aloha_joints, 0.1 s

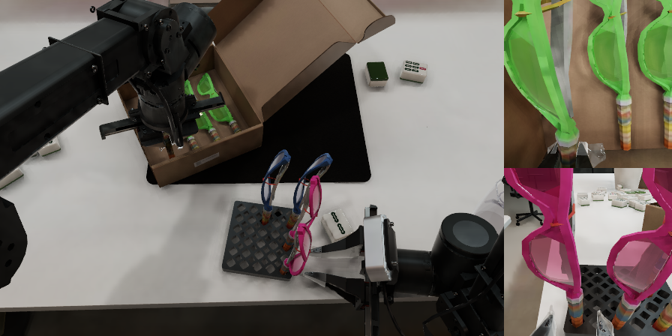R joints 13 125 21 89 -69 -16, 253 -82 47, 14 99 -10, 99 -14 2, 28. L joints -26 133 118 -69 -11 -44, 443 127 64, 14 12 -98, 34 -94 -7, 10. Camera 72 3 603, 51 -1 -86, -1 -100 0
[-0.449, 2.317, 2.064, -1.207, -0.200, -0.772, 0.11, 0.228, 2.181, 0.367, 1.547, -1.201, -0.282, 0.32]

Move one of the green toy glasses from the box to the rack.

[-0.481, 2.149, 1.882, -0.976, -0.281, -0.687, 0.00, 0.132, 2.033, 0.239, 1.513, -1.235, -0.307, 0.32]
